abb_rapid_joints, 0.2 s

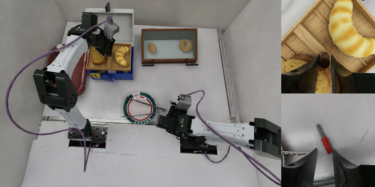R joints 77 69 30 -47 51 86, 144 -170 65, 76 -14 -64, -19 -98 -1, 30. L joints -7 106 92 -43 23 30, 439 209 163, 44 -42 -79, -68 -73 2, 18. Camera -26 25 839, 31 0 -95, 5 -100 2
T_ROB_R: MoveAbsJ [77.0,69.3,29.7,-46.6,50.9,86.3], vmax, fine, tool0;
T_ROB_R: g_MoveTo 29.7;
T_ROB_L: MoveAbsJ [-7.3,106.3,91.6,-43.2,23.0,29.6], vmax, fine, tool0;
T_ROB_L: g_MoveTo 18.0;

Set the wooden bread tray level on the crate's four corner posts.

T_ROB_R: MoveAbsJ [77.0,69.3,29.7,-46.7,50.9,86.3], vmax, fine, tool0;
T_ROB_L: MoveAbsJ [-7.7,106.6,89.4,-40.7,22.6,29.9], vmax, fine, tool0;
T_ROB_L: g_MoveTo 0.0;
